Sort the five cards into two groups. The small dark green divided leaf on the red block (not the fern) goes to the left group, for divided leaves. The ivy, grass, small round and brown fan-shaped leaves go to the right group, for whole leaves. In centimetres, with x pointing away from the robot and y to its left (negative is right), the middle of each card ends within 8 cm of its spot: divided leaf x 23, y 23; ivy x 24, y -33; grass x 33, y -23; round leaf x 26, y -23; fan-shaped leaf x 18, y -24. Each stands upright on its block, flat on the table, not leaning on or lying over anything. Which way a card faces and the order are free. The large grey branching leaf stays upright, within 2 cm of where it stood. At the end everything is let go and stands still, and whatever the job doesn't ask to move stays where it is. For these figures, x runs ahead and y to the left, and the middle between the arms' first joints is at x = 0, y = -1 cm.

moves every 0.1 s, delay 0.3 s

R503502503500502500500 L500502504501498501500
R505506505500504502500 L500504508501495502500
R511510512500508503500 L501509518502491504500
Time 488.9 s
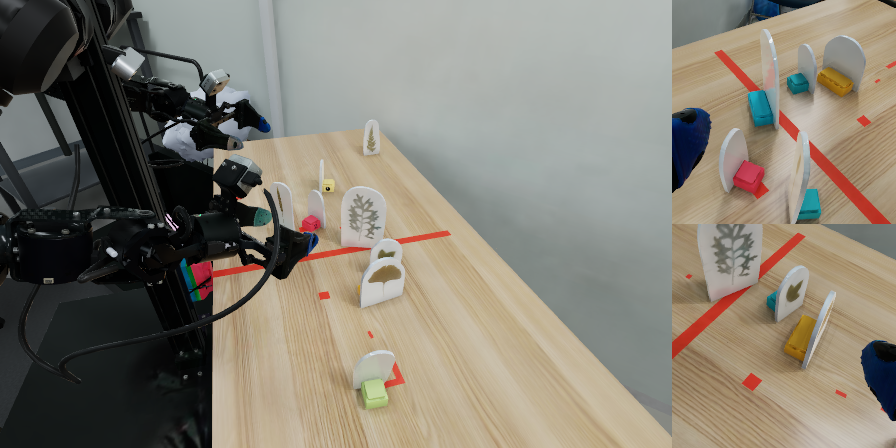C536 R491580355564538566575487435095e404545304 L464570418590523463463495407094e367543434

R516514516500512503500 L500513524502487506500
R518515521501514503483 L500515529502484508500
R520516522500515504483 L500516530501484509500
R520516523500515504468 L500516530501484508500
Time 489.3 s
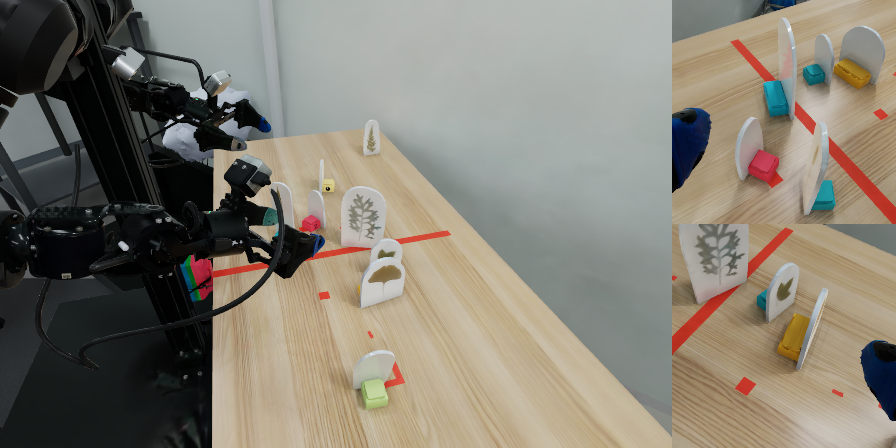C536 R494582357569539560569487429095e406549307 L464573423592527471470497405094e366543433

R520516523501514503476 L501516531501483508500
R520517523501514504464 L501515531500483508500
R520518523501513504475 L501514531500483507500
R520517524502512504480e525512526 L500514529499484507500
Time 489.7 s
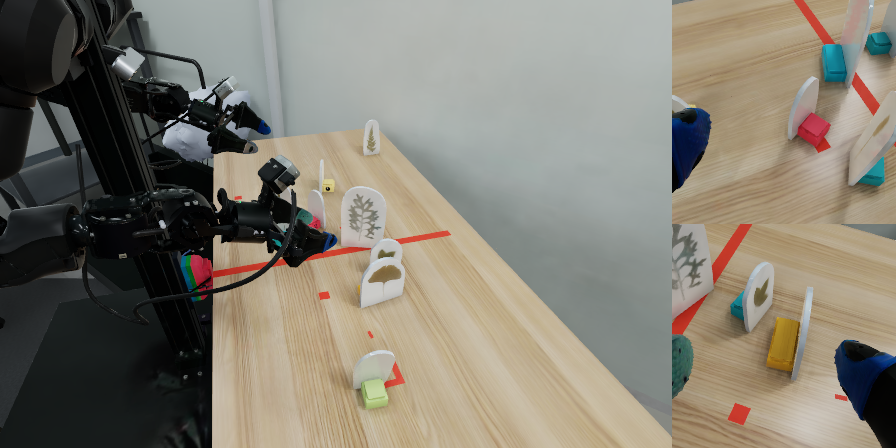C536 R504589364580543541550488414058e410559321 L464580436591541495495499400094e367545430

R520519523501511504491e528509521 L500514527499485507500
R519517523500508503495 L501510520499489505500
R516515522500506503500 L501506512499493503500
R512512516500505503500 L500504507499495501500
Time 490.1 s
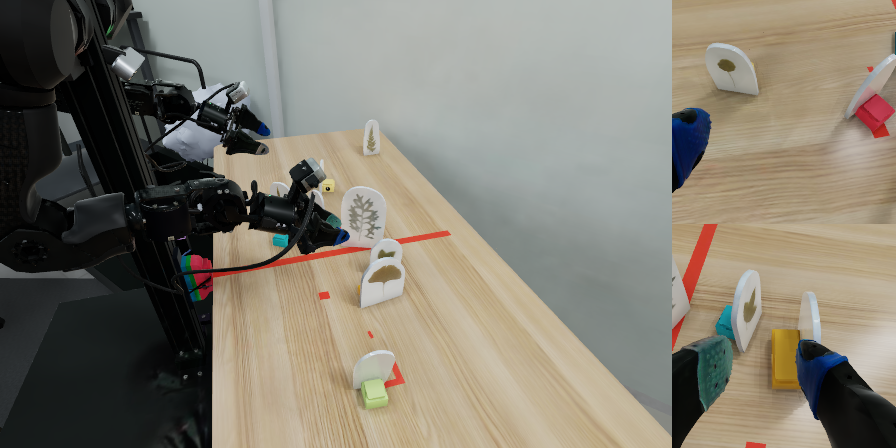C536 R511595370585545527535491407029e417564332 L465585446586550512514500401094e369548428

R510510513500503502500e521501504 L500502503
R509509511500502501500e521500498
R508507509499501501500
R506506508
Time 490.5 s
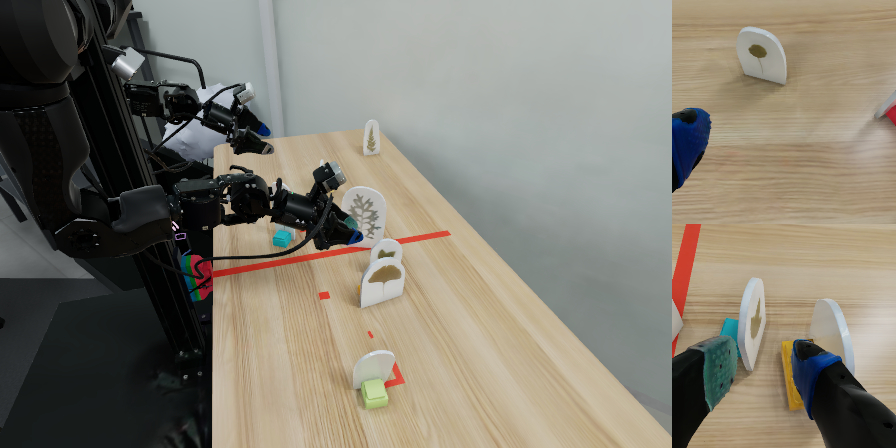C536 R518600376585549519526492404026e425566339 L465587450583553520523501403094e371551428

R504505507501501501500
R502504507
R503505506e510499500
R504505506500501501500e512499499
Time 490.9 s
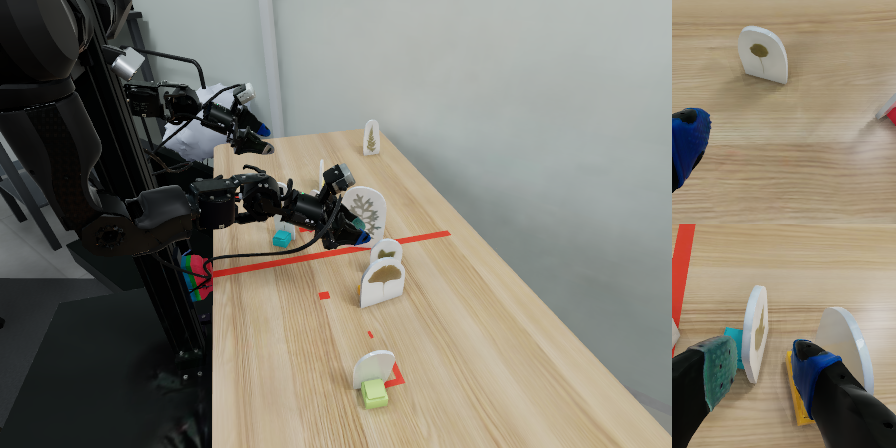C536 R521603378586549516523491403026e431566340 L465587451583553520523501403094e371551428

R505504506
R502503505
R500502504
R499501503
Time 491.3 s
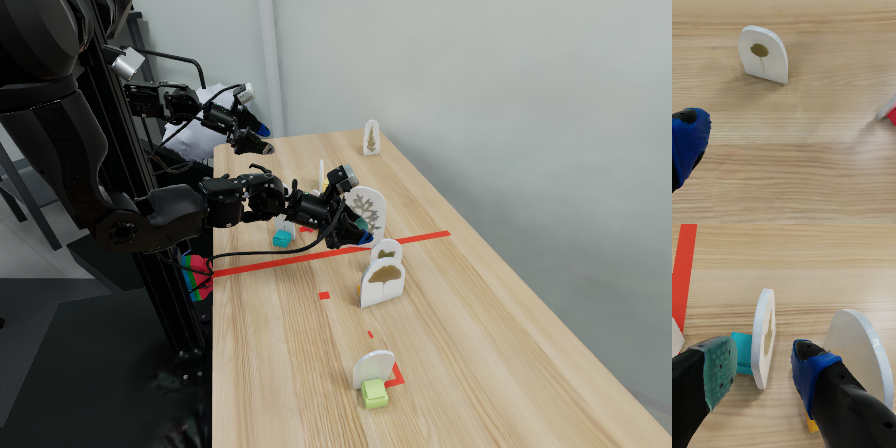C536 R523604380586549515522492403026e434566341 L465587451582553520524500403094e371551427

R499501503
R499501503
R499501503
R499500503
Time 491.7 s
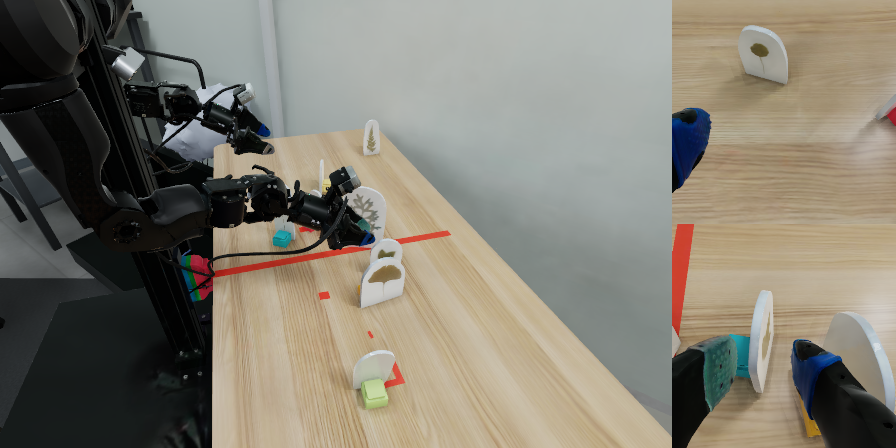C536 R523605380586550515522491403026e435565341 L465587451582553520524500403094e371551427

R499500502
hold
hold
hold
R495498503501497500500 L504503503499503501500
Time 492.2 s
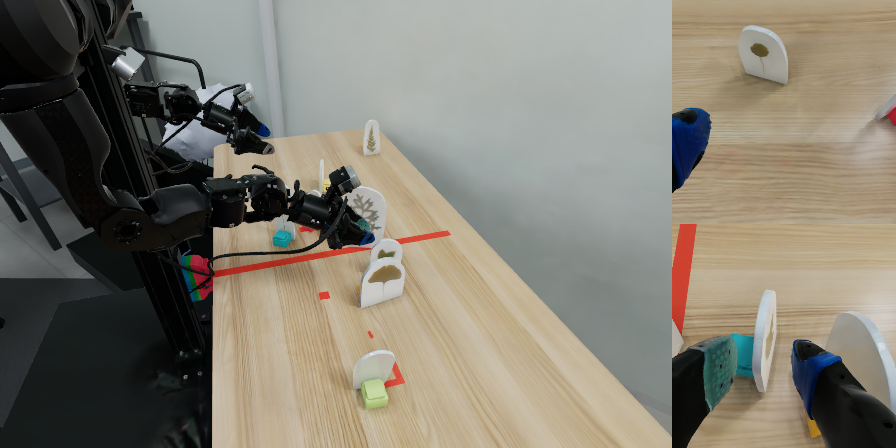C536 R523605380585550515522492403026e434566340 L465587451582553520524500403094e372551428

R490497505501494500500 L507506506499505503500
R479495508501489500500 L515511512500509505500
R471495508500485500500 L521514517500513506500
R466492512501481500513 L523517520500513506495
R465491513501480500513e491496469 L523519520500512507495
R465492513501480501525e494495470 L524520519500511506491
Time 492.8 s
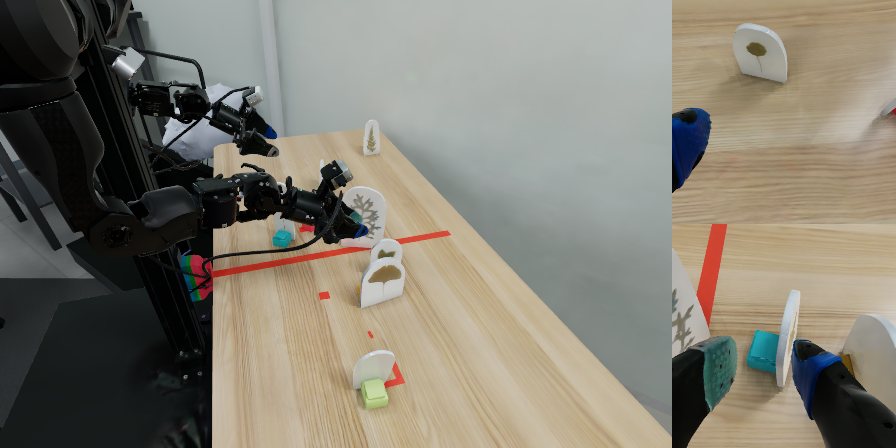C536 R517602385583548528535494407026e432565336 L470592455581558510513500401094e378553434

R464493514501479501519 L525519521500509505494
R465494513501480501526 L523521519500506504495
R467495512501480501517 L522520518501505503500
R469494512501480501510 L516516513501503502500
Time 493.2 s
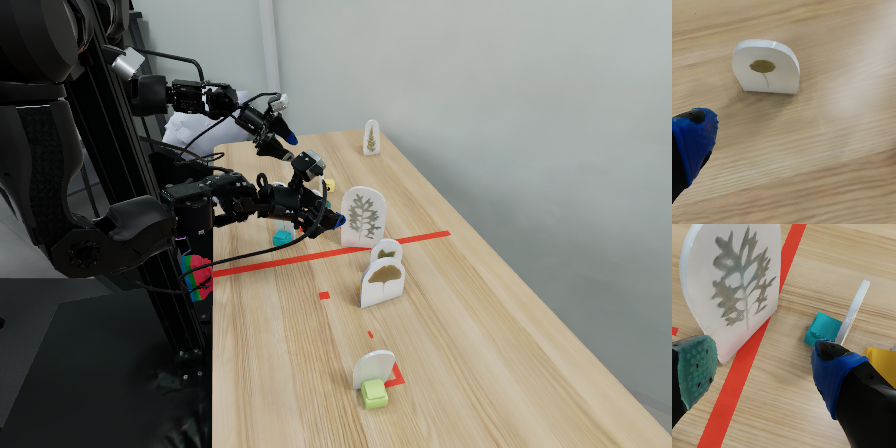C536 R504598392571548552561496421054e428564325 L480600462576565498497499400085e391555444

R469494511500480500500 L511512509
R469494512500480500500 L504508502
R471495511500481500500 L500504500e502495506
R481496507500487500500 L500500499e499494507
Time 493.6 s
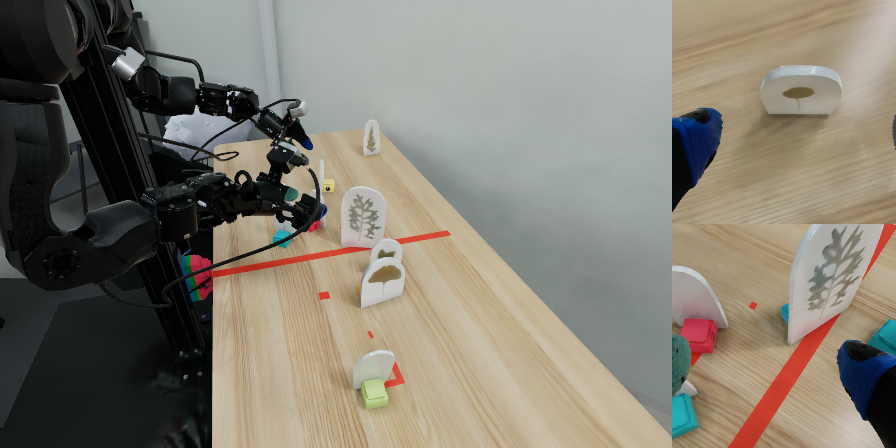C536 R492596397556548568578497438072e428562319 L487605468575566496494500400083e402555447

R485497506500491500500 L499499502
R487497507500492499500 L500498503
R487498507500492500500
R490498505500493500500
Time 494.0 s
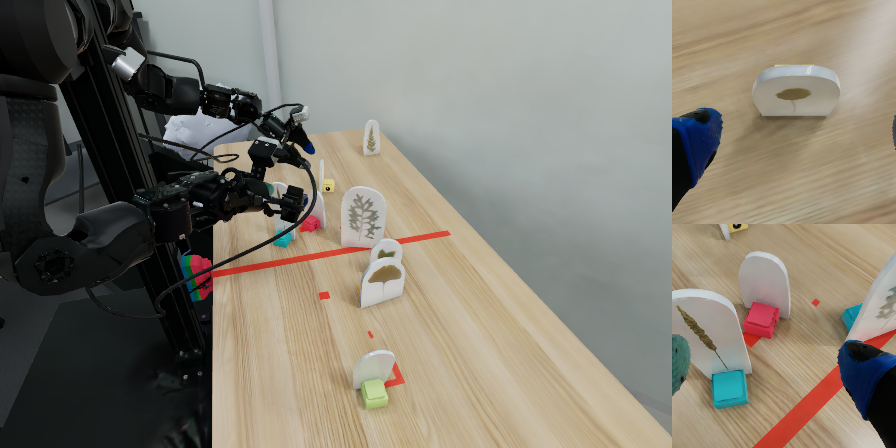C536 R481595402538548579591498458072e430560315 L487607467574567495493500400083e404555448

R493498504500495499500
R495499502499496499500
R495500502499497499500 Le500495506
R495500503499498499500 Le500495506
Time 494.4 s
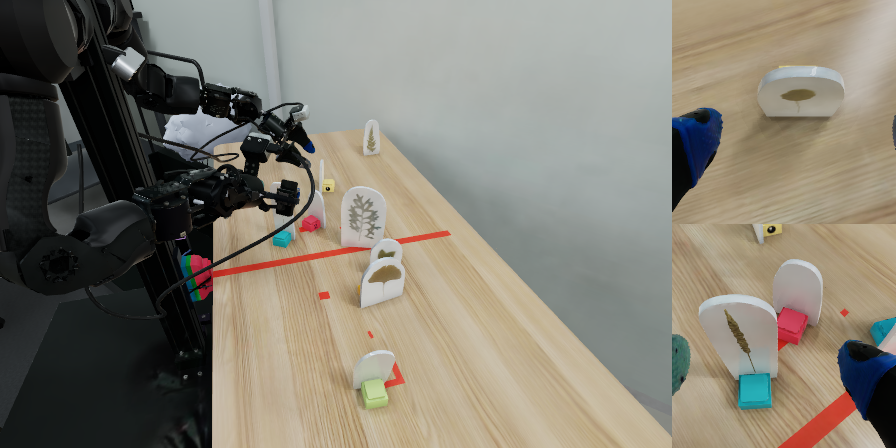C536 R477594405531547583594499466072e430560315 L487607467574567495493500400083e404554448

R494500504500498500500
R495500503500498500500
R497500502
hold
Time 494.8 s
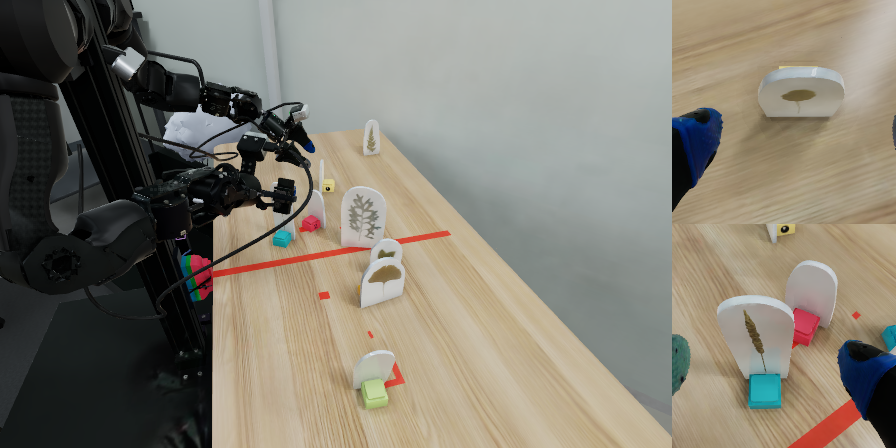C536 R475594406528548583595499469072e431560315 L487607467574567495492500400083e403553450

hold
hold
hold
hold
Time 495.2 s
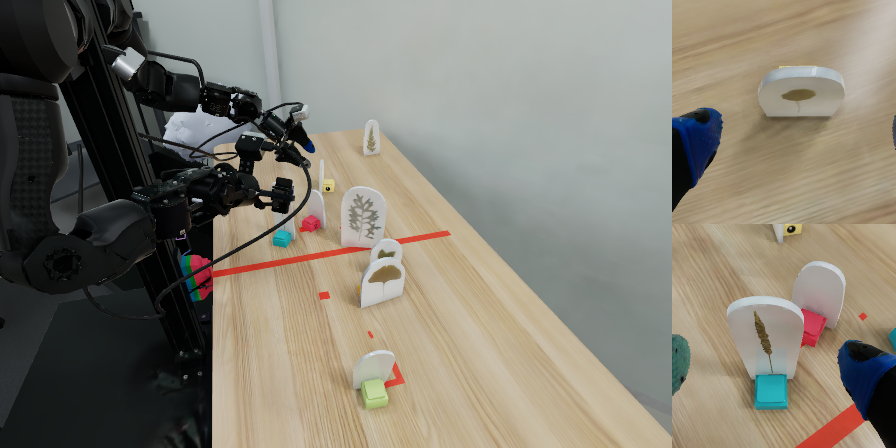C536 R474594406527548584595499470072e431560315 L487607467574567495493500400083e403553450

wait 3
R501503504 L503503500
R501506507500499500500 L506507499
R503513512 L511514498
R505518516 L515522496
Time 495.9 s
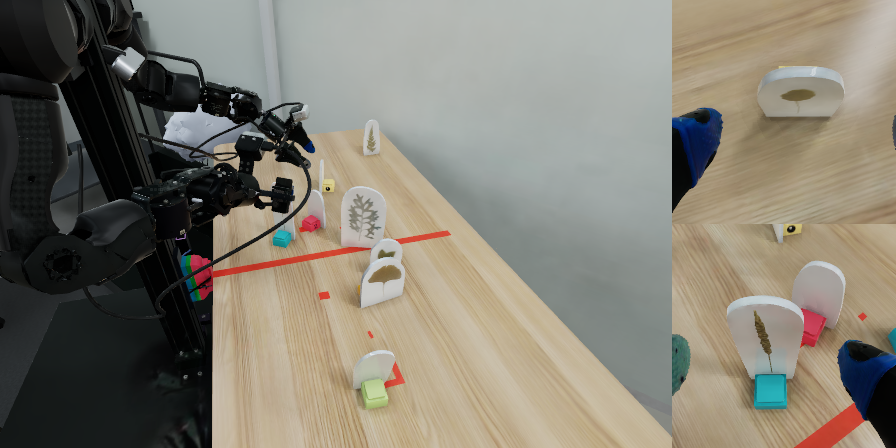C536 R474594407527548584596498471072e431560315 L487607468574567495493500400083e404553450

R505518516500499500500 L514522496
R504517513 L511520497
R504513508 L507515497
R502509505 L505512496
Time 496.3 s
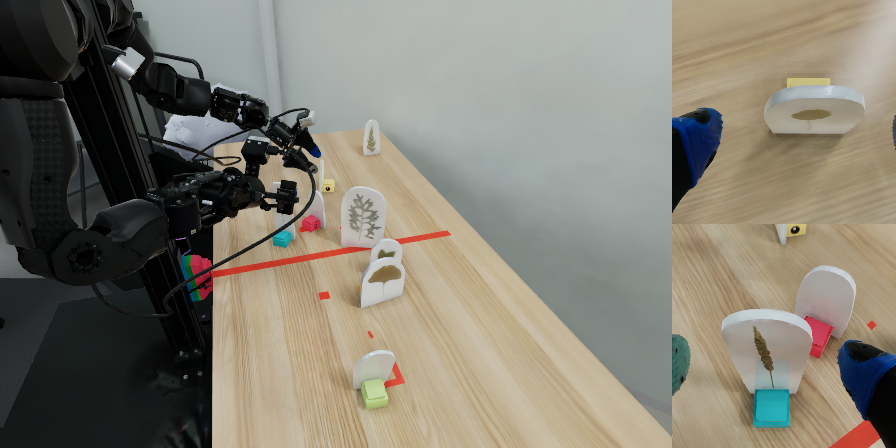C536 R475599412526547584596498472072e432562320 L492612468575566496494501400083e410554448

R502504502499500500460 L502507496500501501460
R502502500499500500460 L500504495499502501460
R501500500500500500460 L500502496500502501460
R500501500500500500460 L500502496500501501460
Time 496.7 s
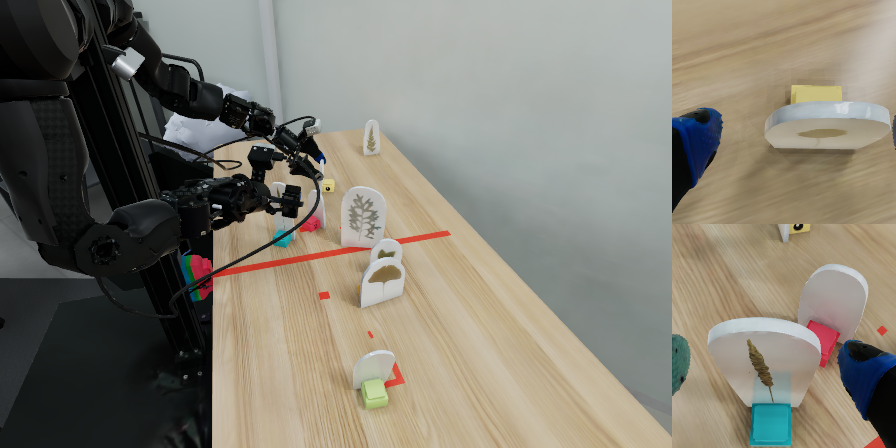C536 R476603415525548584596498472066e434563324 L495616469575566496495501400076e417555447

R500501500500500500460 L500502496500501501460
R500501499500500500460 L500502496500501501460
L500502496
L500502496
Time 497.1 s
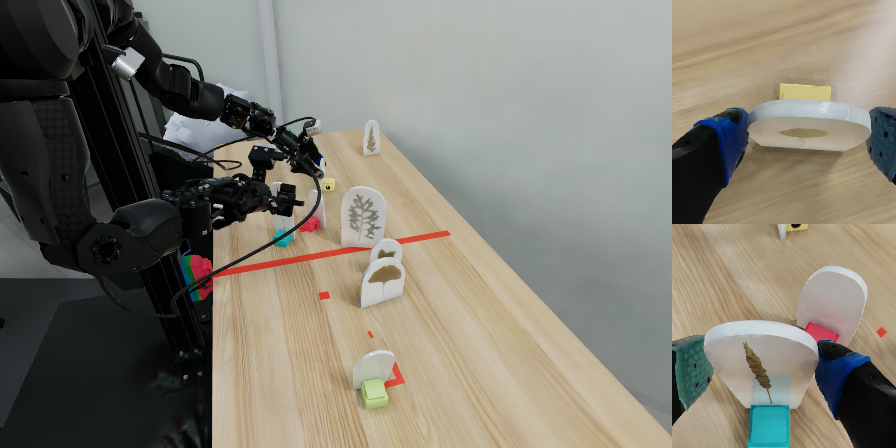C536 R476603416525548584596498472047e434564325 L495617469575566496494500400056e418555447

L501501498
hold
R500498499 L499498499
R501495498 L497495499
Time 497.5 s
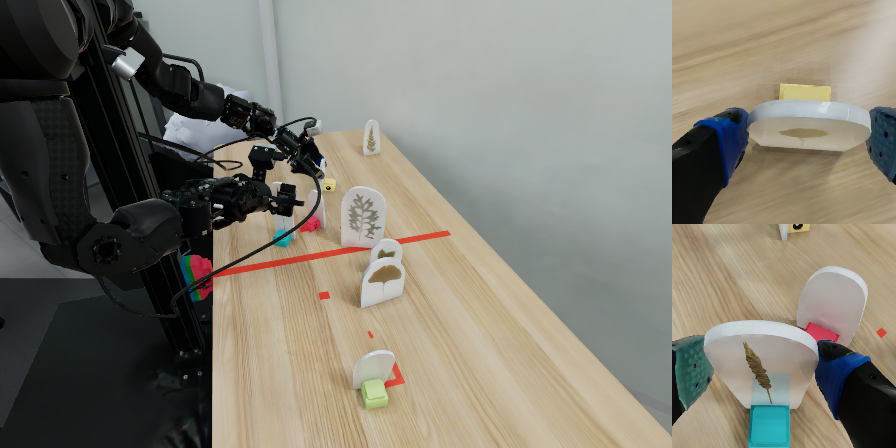C536 R476603416525547584596498472047e434564325 L495617468575566495493500400056e418555446

R503490495 L495490495500501500490
R505487492500501500490 L493486494e480496509
R506489491 L495487497500501499490e484495509
R504492493 L495492496
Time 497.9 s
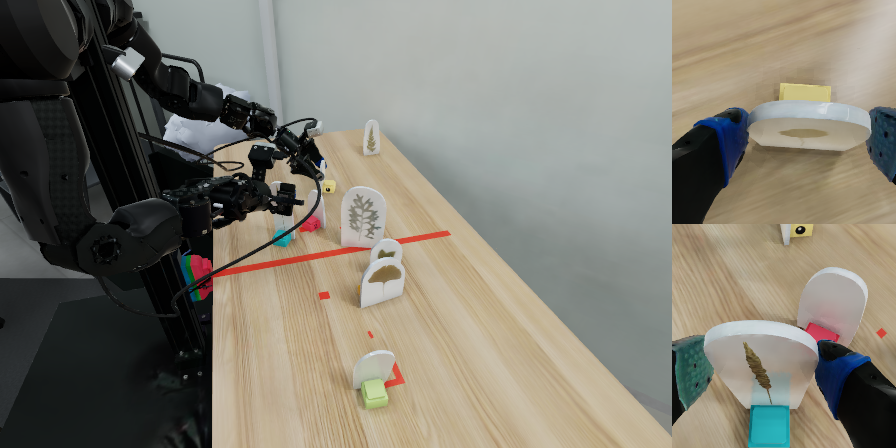C536 R476602415524548584596498474047e434563324 L495616465573568493491500400056e416555447

R501497496 L498495498
R501498498 L500496502
L501496505
L501496505
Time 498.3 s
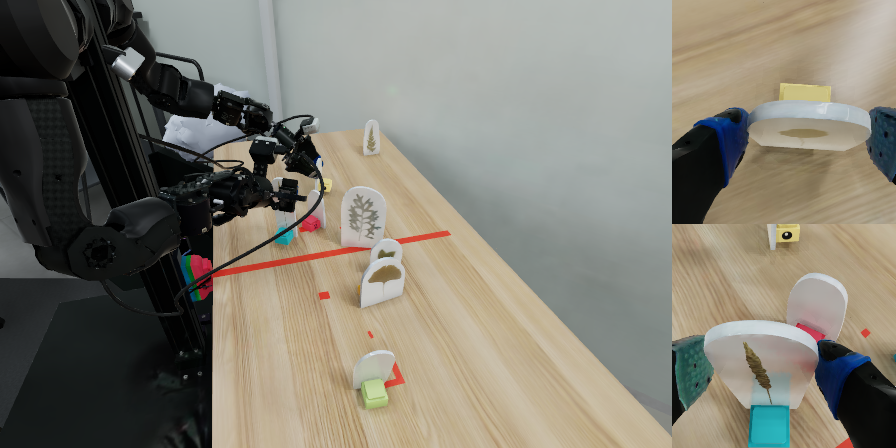C536 R478599413525548584596497473047e435563322 L493613462573568492489500401056e411555448

L501496505
L501496505
L500497503
L500498501
hold
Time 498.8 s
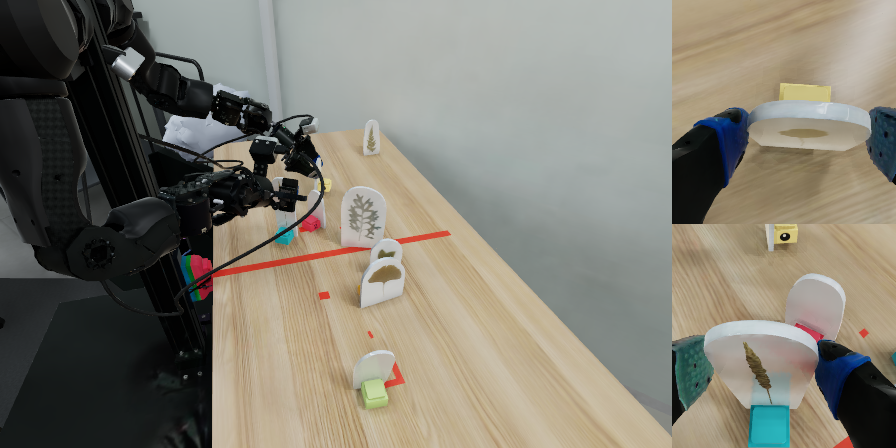C536 R478599413525548584596497472047e435563322 L493613463573568492490500401056e411555448

hold
hold
R502497496500501500490 L497498497
R504495493 L495496493500501500490
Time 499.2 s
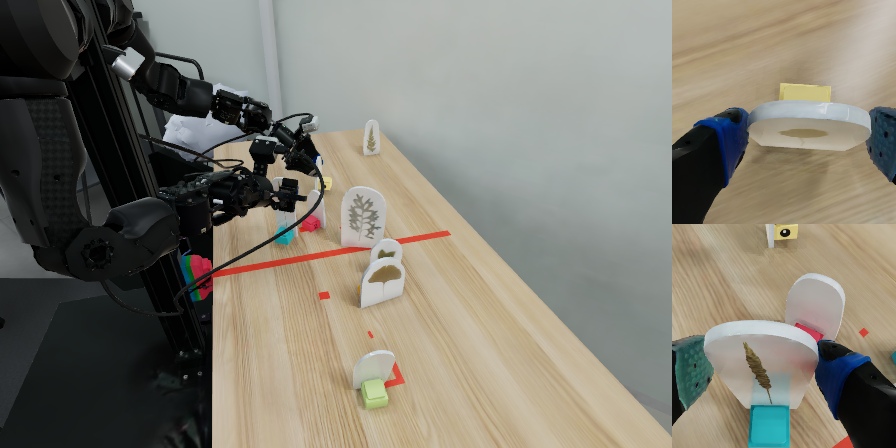C536 R478598413525548584596498472047e435562321 L493612463573567493490500400056e410554448

R509491485501502500490 L490492484500503501490
R512488479501502500490 L486490477500504501490
R516488473500503499490 L483489471500506501490
R517488472500503499490 L482490469500506501490
R517492471500503499490 L483491469500506501490
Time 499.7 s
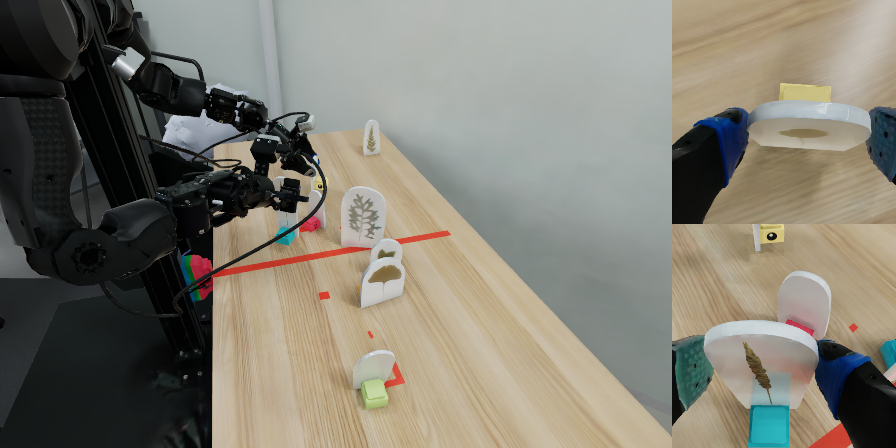C536 R481595407527547584595499470047e435561317 L489610458573568491488500401056e404554449

R517494471500503499490 L483492468500507501490
R517497470500503499490 L484494467500507502490
R517498470500503499490 L485495467501507502490
R518500470500504500490 L487496466501509501490
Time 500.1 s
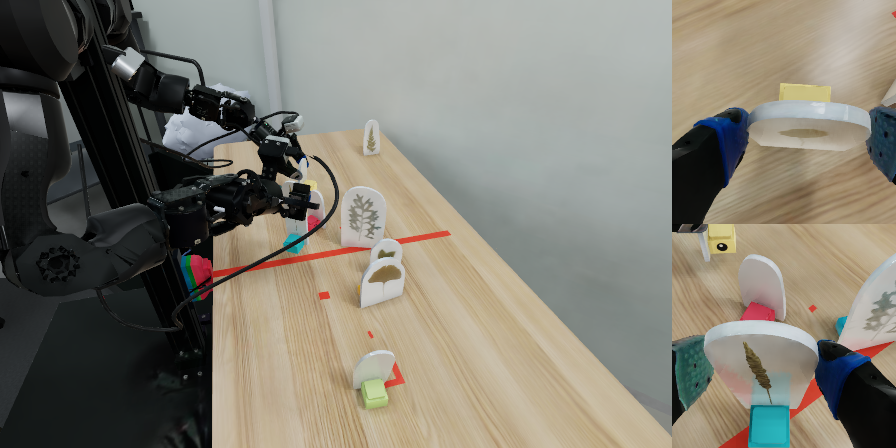C536 R487592397530547583594498467047e435557310 L483607448571569486481500402056e397552449

R518501470499504500490 L487498464501510502490
R518500469499504500490 L490500464501510502490
R518499469500504500490 L494501463501511501490
R519502469500505500490 L497502464501511501490
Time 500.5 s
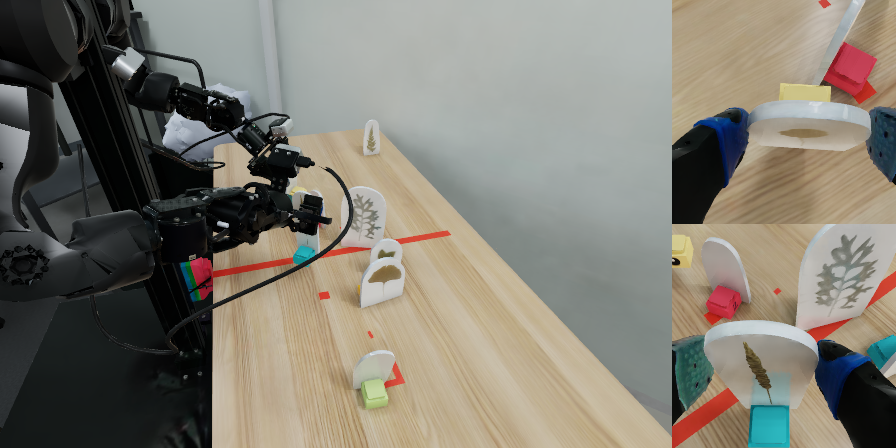C536 R493591385534547582593498463047e435552304 L477605435568571480472499404056e392551449

R519504469499505500490 L500502461500511501490
R519505469499505500490 L505500462500510499490
R519505469500504500490 L506499462500510498490
R519507469500504500490 L506498462500510498490
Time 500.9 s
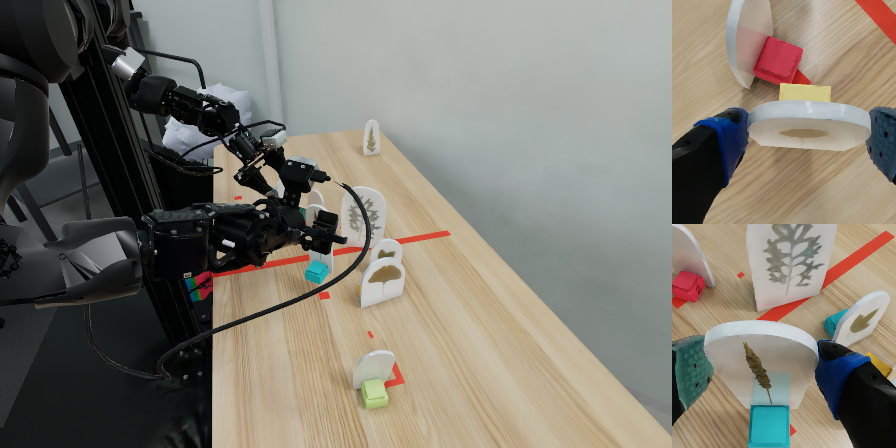C536 R500591373538547580591498458047e436548300 L474606422562574472459499409056e392552448

R520508468499505500490 L506497462500509498490
R521507469499505499490 L507497462499509498490
R521507470499505499490e512493497 L507497462499509497490
R521510470499505499490e515493499 L507498463499508497490
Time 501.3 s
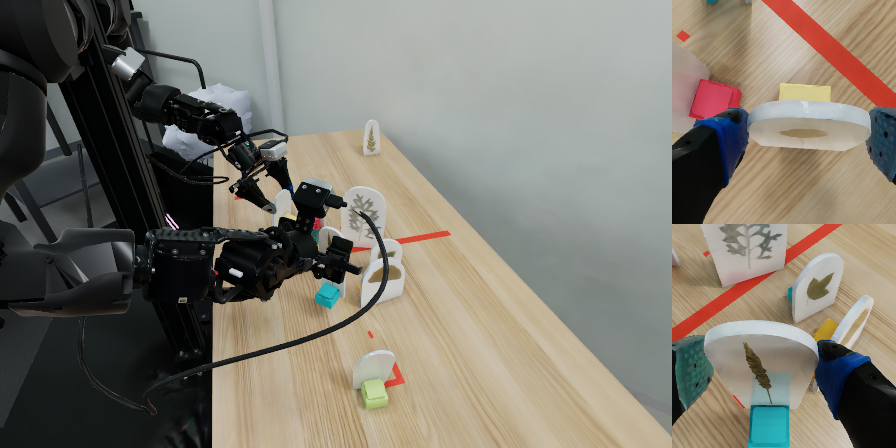C536 R506594361541548578589499454047e437546298 L476606409559573465449500414056e396556444

R519512470499504500490 L505500463499508498490
R516515475500503500490 L506501464499508498490
R516516478500504499490 L507502464500508498490
R510514488 L506504464500507499490
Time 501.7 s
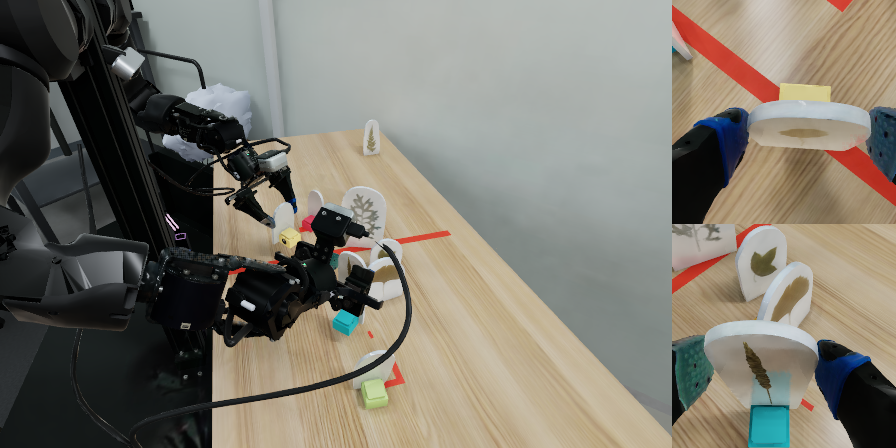C536 R514597348547548575585499448047e441544298 L478605392556570456439499421056e401561438

R506511494e512499504 L506505463500508499490
R503505499e510495500 L506507465500508499490
R501503500 L506507465500508499490
R502501498 L505508464500508499490
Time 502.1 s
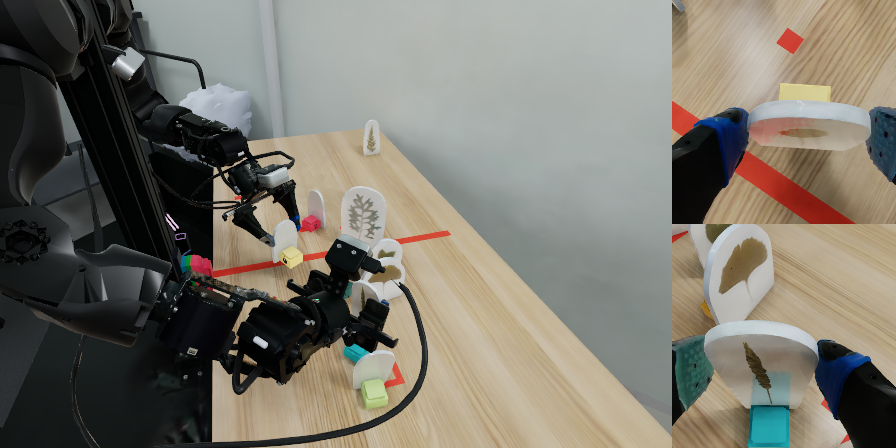C536 R518602342549547573583498445047e444546300 L480606380553568450433499426056e406563432

R502500499 L505509464500508498490
L505511468501507499490
L504511473501506499490
Re506493497 L503509478501505499490
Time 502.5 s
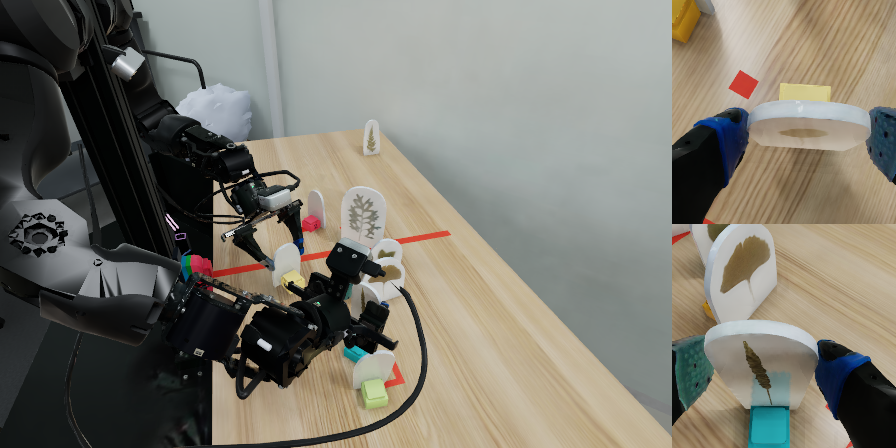C536 R518603342549547574584499445047e447545300 L482609366549567445426498433056e413565425

Re506493497 L502509483501505499490
L502508486501504499490
L502507489501504499490
L501505490501503499490e513497498
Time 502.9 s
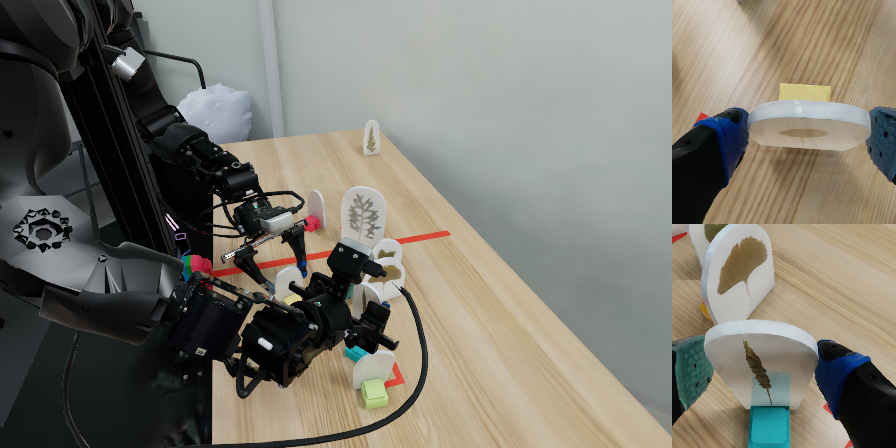C536 R519603342549547573583499445047e448544300 L483613357546567441422498438056e418565418

L501504492501503499490e513497500
L501503494
Re505494498 L501505495
Re506493498 L501504493
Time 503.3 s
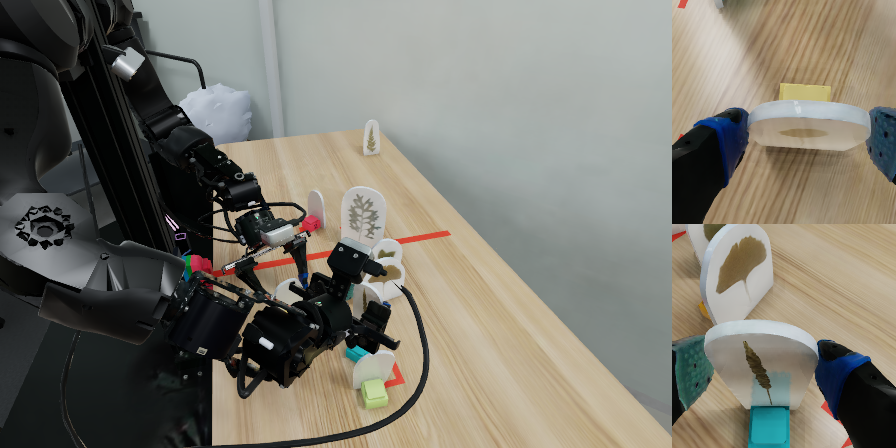C536 R519603342549547573584498445047e448543300 L484615353544567440420499441056e422565416

L501505494
L500504497
L499503499e506498501
L499503500e505498502
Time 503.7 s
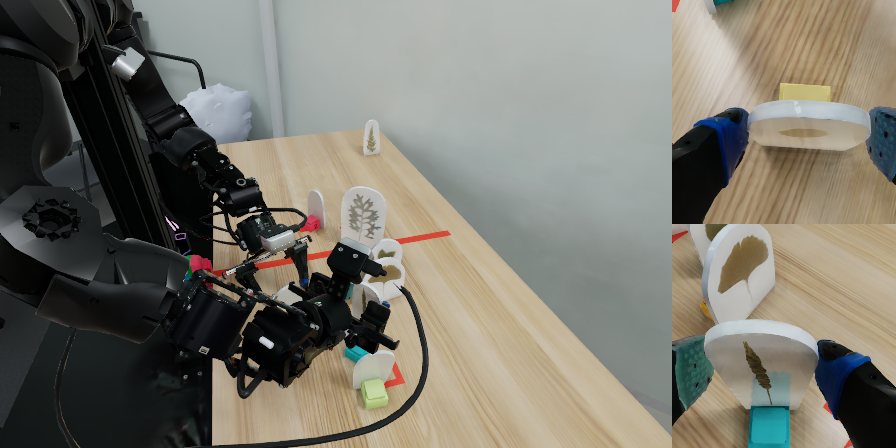C536 R518603342549547573584498445047e449542299 L484617351544566439419499441056e424564415

L500502499
L500502501
L500502501
hold
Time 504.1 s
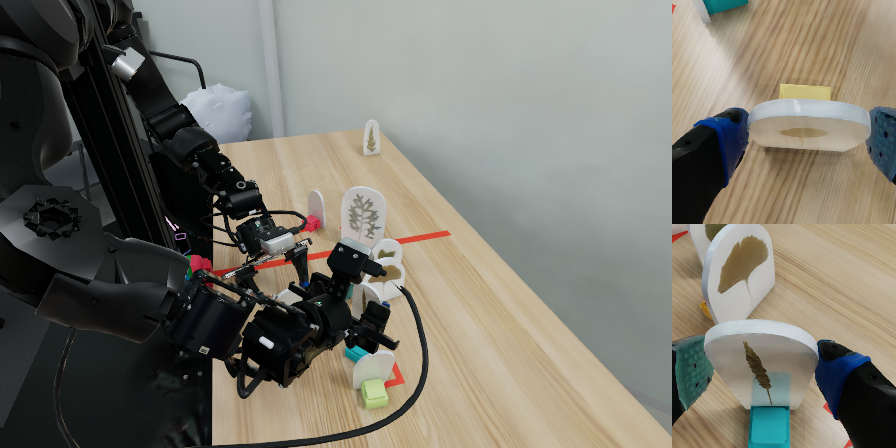C536 R518603342549547573584498445047e449542299 L484617350543566438419499442056e425564415

hold
hold
hold
L499502500
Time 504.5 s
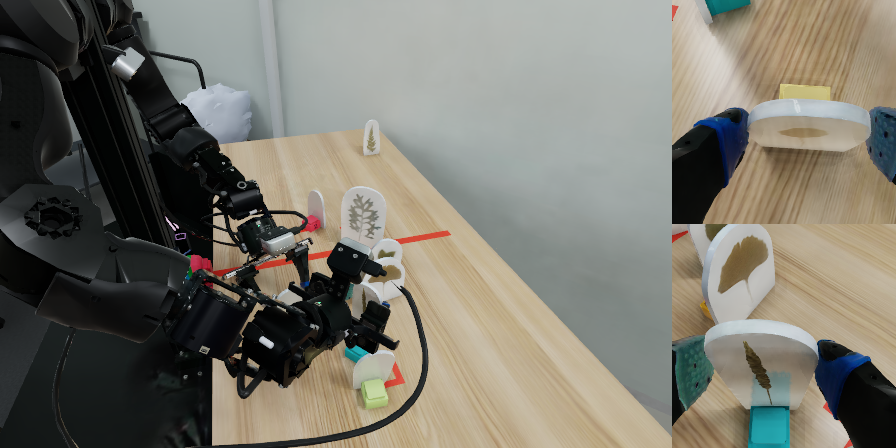C536 R518603342549547573584498445047e450541299 L485617350544566438419499442056e425564415

hold
hold
hold
hold
R500500500500500500525 L499500501501500500527
